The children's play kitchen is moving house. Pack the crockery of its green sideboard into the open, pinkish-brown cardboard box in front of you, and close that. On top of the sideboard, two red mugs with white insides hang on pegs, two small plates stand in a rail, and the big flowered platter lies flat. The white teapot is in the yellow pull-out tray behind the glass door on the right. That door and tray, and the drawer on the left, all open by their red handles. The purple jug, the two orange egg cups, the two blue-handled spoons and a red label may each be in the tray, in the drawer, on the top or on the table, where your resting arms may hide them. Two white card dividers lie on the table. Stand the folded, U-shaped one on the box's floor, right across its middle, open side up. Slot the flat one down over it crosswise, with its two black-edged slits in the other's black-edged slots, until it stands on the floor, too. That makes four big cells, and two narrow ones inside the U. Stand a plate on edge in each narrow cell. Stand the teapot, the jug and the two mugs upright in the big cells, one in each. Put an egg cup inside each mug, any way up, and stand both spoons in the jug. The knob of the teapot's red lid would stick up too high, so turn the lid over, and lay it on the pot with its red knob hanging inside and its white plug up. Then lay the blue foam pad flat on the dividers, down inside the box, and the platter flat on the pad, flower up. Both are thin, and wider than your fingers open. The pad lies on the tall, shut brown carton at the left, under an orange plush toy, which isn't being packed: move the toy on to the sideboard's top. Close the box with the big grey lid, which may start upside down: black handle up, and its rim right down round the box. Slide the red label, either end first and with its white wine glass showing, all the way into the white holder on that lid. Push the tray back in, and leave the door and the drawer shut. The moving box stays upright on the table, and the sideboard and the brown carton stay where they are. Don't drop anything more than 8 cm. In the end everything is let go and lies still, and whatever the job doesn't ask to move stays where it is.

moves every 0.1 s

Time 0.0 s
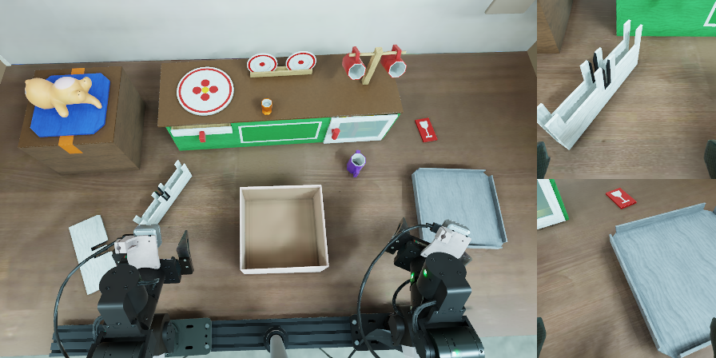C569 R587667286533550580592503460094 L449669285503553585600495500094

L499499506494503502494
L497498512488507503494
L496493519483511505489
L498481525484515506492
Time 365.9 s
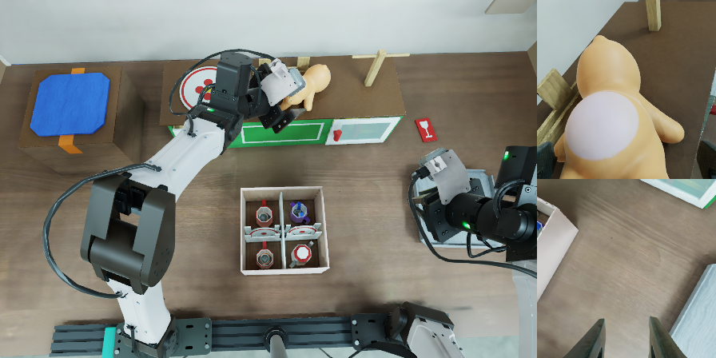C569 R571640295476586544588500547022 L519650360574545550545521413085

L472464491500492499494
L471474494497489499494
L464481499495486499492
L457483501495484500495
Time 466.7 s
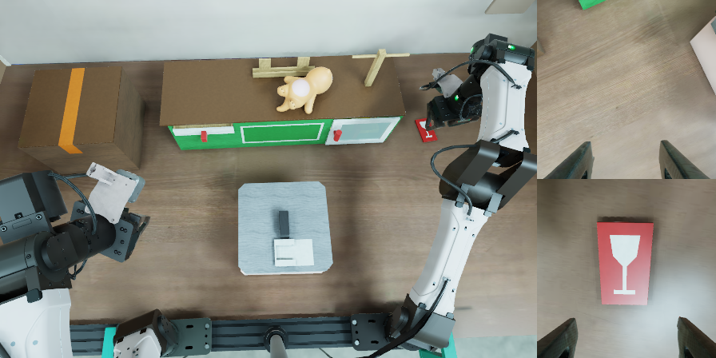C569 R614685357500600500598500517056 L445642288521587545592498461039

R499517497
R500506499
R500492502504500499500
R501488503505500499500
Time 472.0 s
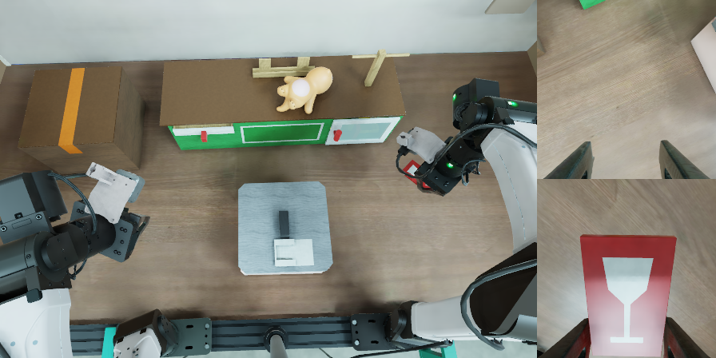C569 R587660309506600499571496570039 L445642288520587545592499461039

R477489468502489499500
R472489462501487499500
R479489471502490499500
R479491471502490499500
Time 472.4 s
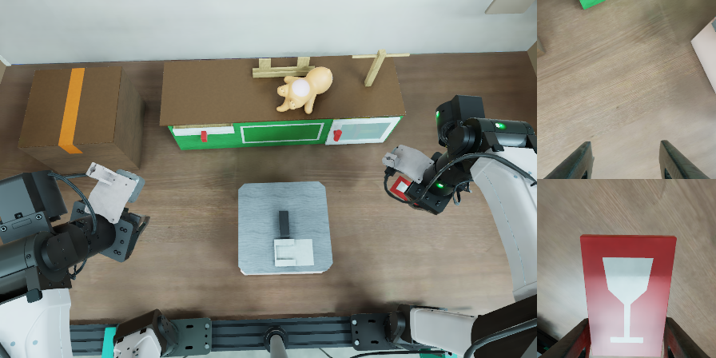C569 R579657300507600499563496578039 L445642288520587545592499461039

R477493468502489499500
R472493463501487499500
R479493471502491499500
R479495472502491499500
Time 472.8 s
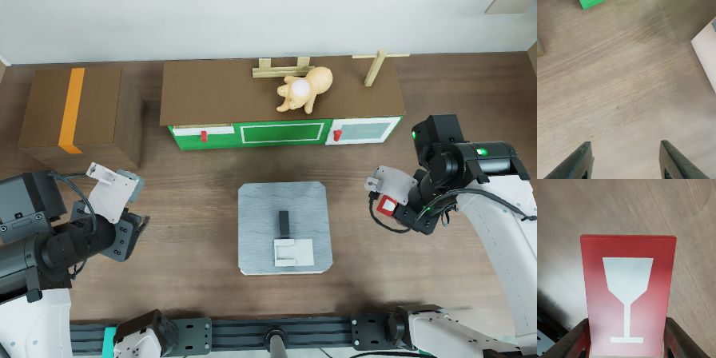C569 R572656291508600500552496585039 L445642288520587545592499461039

R477498470501490499500
R472497465501489499500
R479497473502492500500
R478499474501492500500
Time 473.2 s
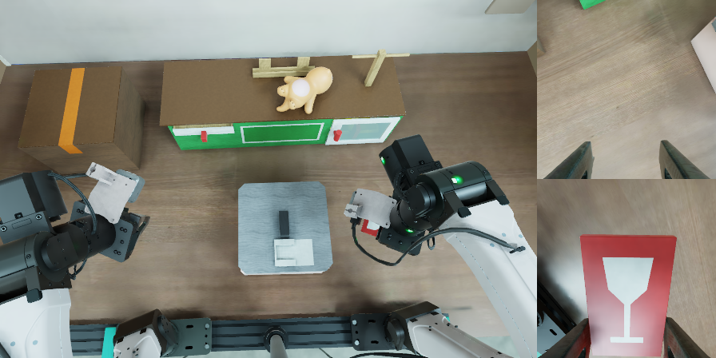C569 R562655282510600500538496592039 L445642288520587545592499461039

R475502473500489500500
R472502471500488499500
R471504476500485499500
R472505482500484499500
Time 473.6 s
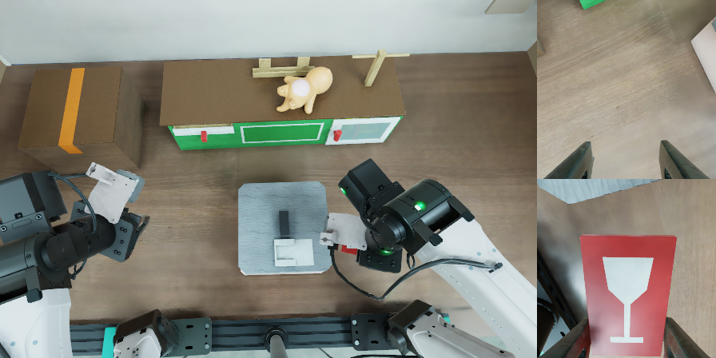C569 R551656274511599500519498598039 L445642288520587545592499461039

R482505488500489500500
R486508499500488499500
R487509506500487499500
R488509507499485498500
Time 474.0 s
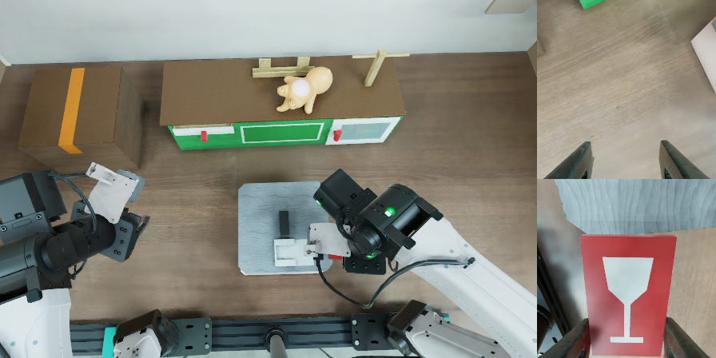C569 R546659274514599500506499600039 L445642288520587545592499461039

R489507503499488500500
R489505501501492502500
R490503500501496503500
R492504498500498502500
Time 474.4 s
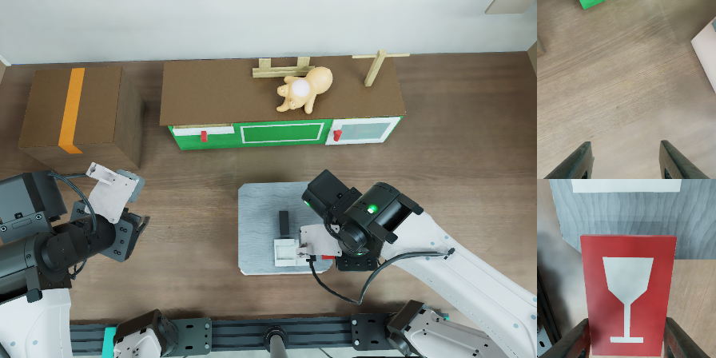C569 R543661275514599500499500600039 L445642288520587545592499461039

R492505497
R491505496
R492505496
R495504496
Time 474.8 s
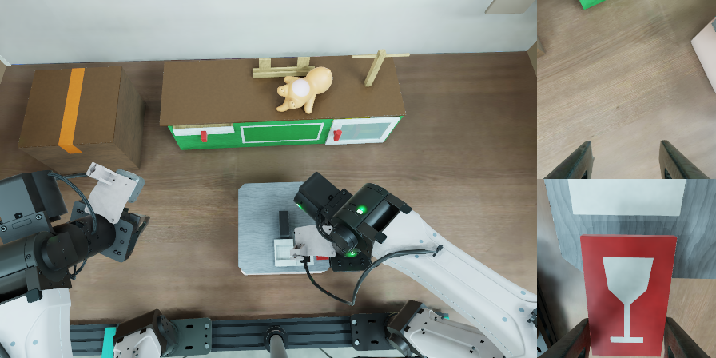C569 R540663275514599501497500600039 L445642288520587545592499461039

R498503496
R499502496
R499501496
R499502495
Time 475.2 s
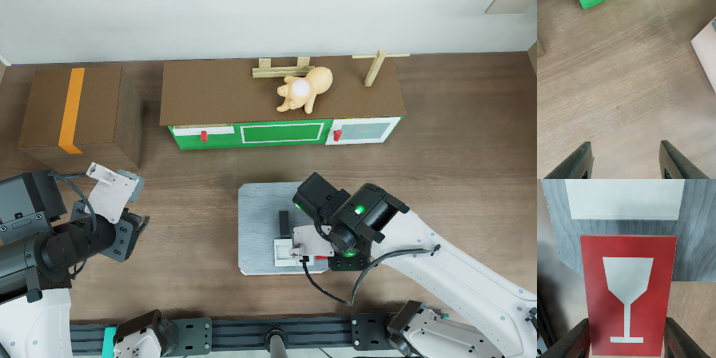C569 R540663275514599501498499600039 L445642288520587545592499461039

R499502496
R500501496
R500499497
R499498498
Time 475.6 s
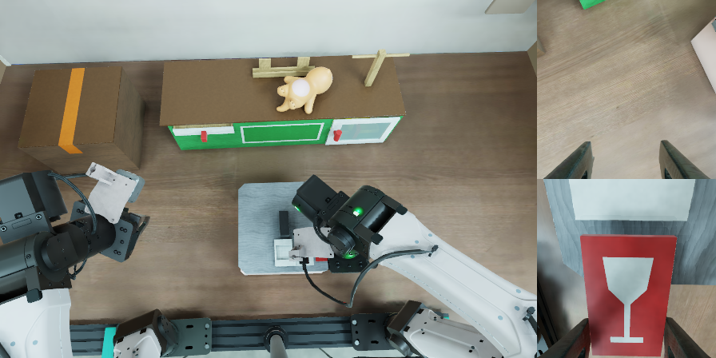C569 R540664274515599500498500600039 L445642288520587545592499461039

R499498499
R499498499
hold
hold
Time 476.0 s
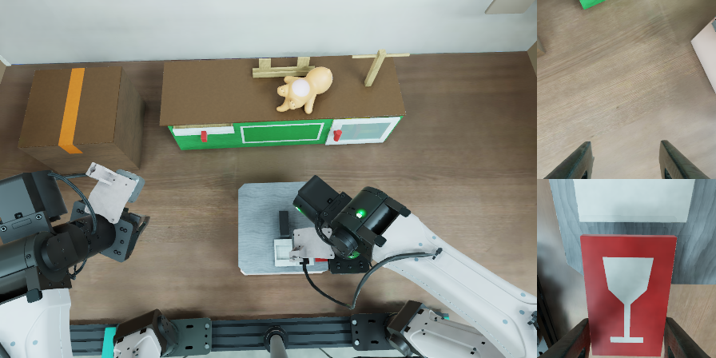C569 R540663274513599501498500600039 L445642288520587545592499461039

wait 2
R495504501500499501508
R490508501
R487511501
R487513500498500500500
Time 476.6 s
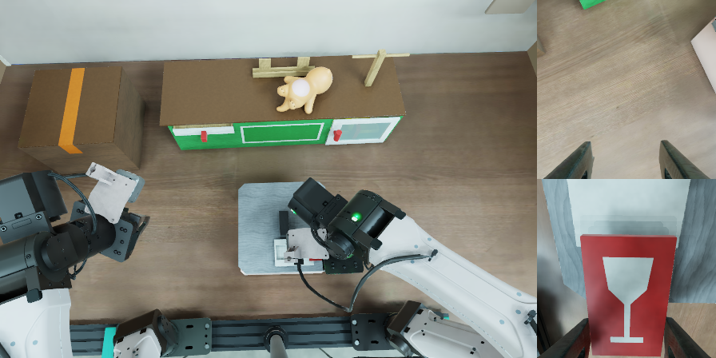C569 R537664275510599503497497600040 L445642288520587545592499461039

R487512499
R488510498497501498500
R490507499
R490504501
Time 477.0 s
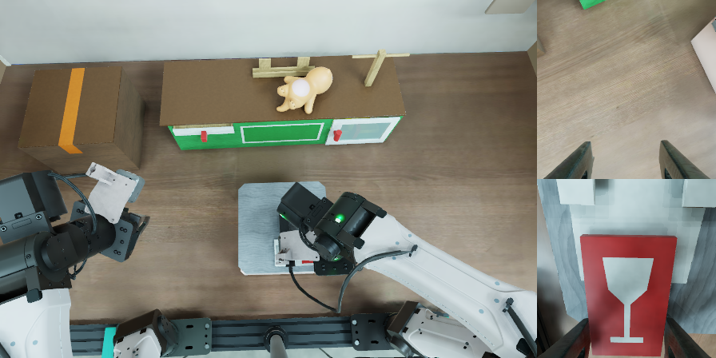C569 R533667274511599501497499600040 L445642288520587545592499461039

R489502502
R487502503
R486502503
R486502503
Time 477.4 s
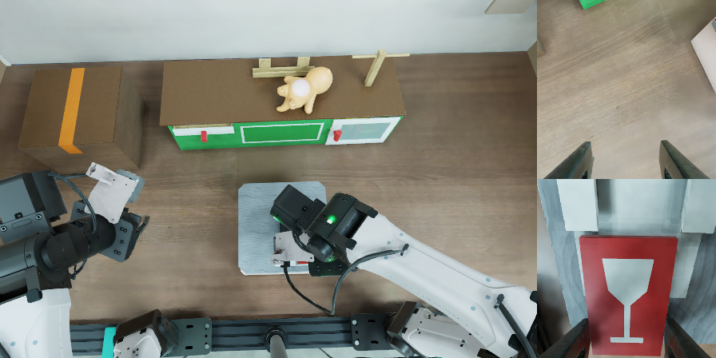C569 R531668273511599501497500600040 L445642288520587545592499461039

R488502503
R491501504
R492501504
R492500504
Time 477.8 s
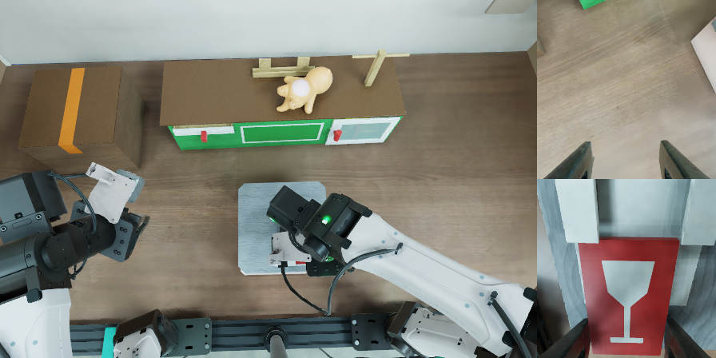C569 R530668273512599501497500600040 L445642288520587545592499461039

R492500504
R492500504
R493500503
R497499502
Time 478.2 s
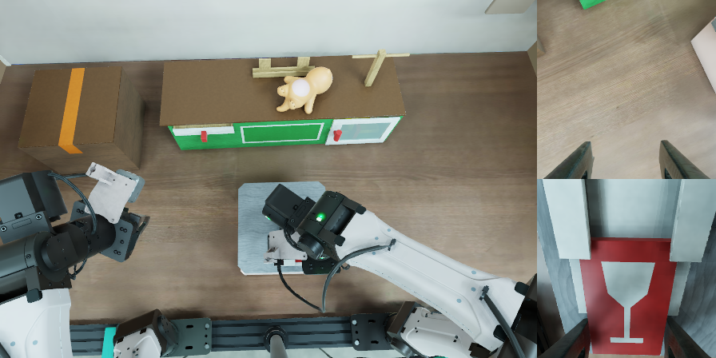C569 R528668274512599500497500600040 L445642288520587545592499461039

hold
hold
hold
hold
R498499500
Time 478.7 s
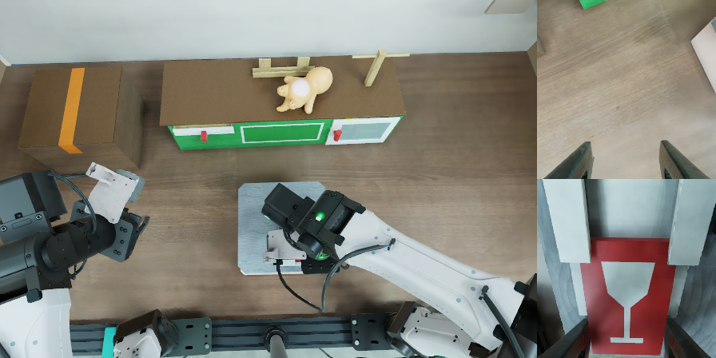C569 R528668274511599500497500600040 L445642288520587545592499461039

R494498500
R490499500
R487499500
R491499500
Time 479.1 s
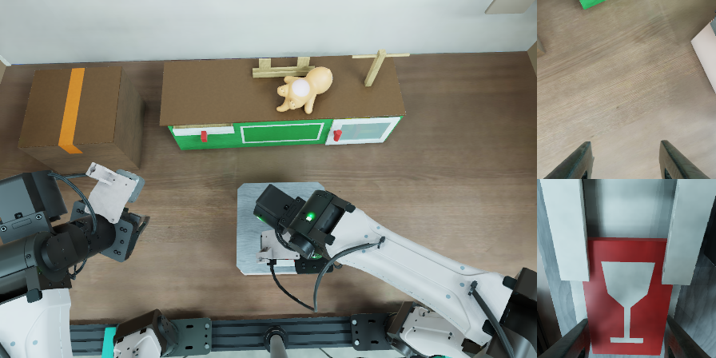C569 R525668274511599500497500600040 L445642288520587545592499461039

R492499500501501501500
R492499500
R491499500
R491498500
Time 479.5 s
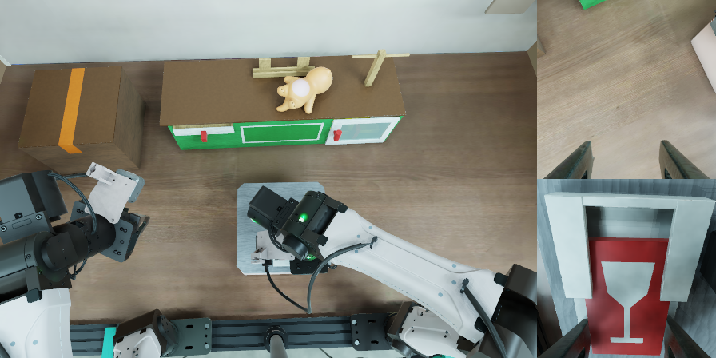C569 R522668274511599500497500600040 L445642288520587545592499461039

R491498500
R490498500
R492498500
R495498500
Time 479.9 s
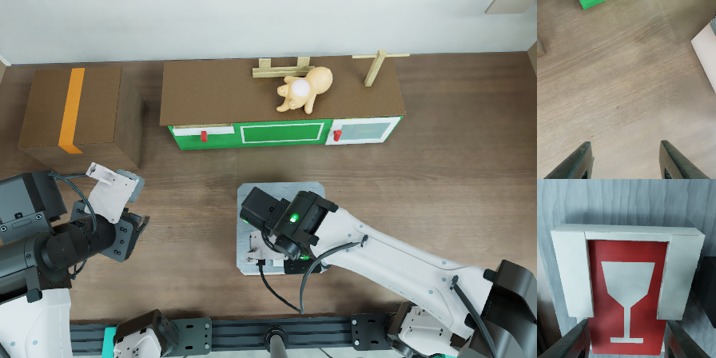C569 R520668274511599500497500600040 L445642288520587545592499461039

R498498500
R498498500
R498498500
R498498500
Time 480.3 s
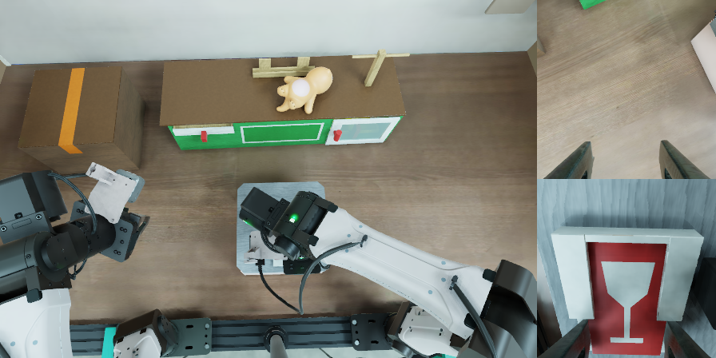C569 R520668274511599501497500600040 L445642288520587545592499461039

R499499501
R499499501
hold
R499499500500500501514
R499499501500500501510
